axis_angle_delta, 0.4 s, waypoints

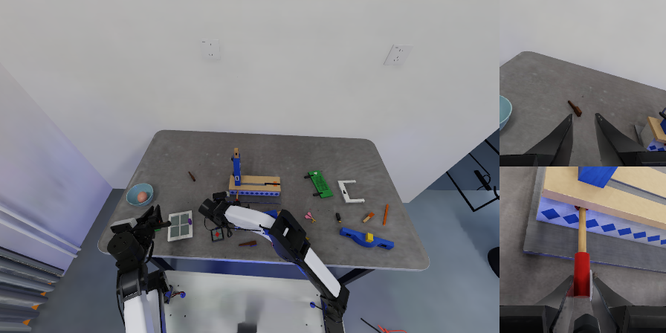R 355 71 54, 71 -23 -67, 2 -94 35, 12. L 221 334 238, 98 6 -18, 11 -95 28, 19. Camera -105 -5 890, 64 3 -77, 5 -100 1

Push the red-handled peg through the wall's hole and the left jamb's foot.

right position: 0.8 0.0 0.0; rotation: -0.90 -0.38 -0.22 0.4; gripper: 0.0
left position: 0.0 0.0 0.0; rotation: 0.97 0.16 -0.20 0.1; gripper: 1.9
